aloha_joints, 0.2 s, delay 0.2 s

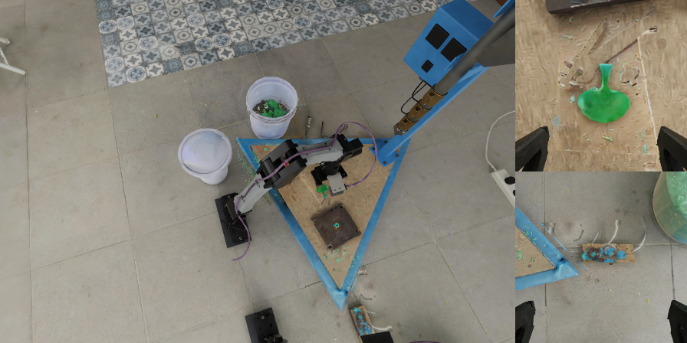R joints -13 74 91 -79 -6 -10, 277 -276 307, 49 -1 -87, -2 -100 0, 90. L joints 8 122 96 -67 13 97, 396 249 68, -2 -24 -97, -100 -2 2, 73. Camera 27 7 1054, 11 35 -93, 96 -30 0
[0.141, 2.131, 1.681, -1.173, 0.233, 1.702, 0.81, -0.226, 1.299, 1.597, -1.372, -0.102, -0.178, 1.00]

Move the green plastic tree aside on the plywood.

[0.136, 2.160, 1.670, -1.138, 0.249, 1.740, 0.82, -0.226, 1.299, 1.597, -1.372, -0.102, -0.178, 1.00]
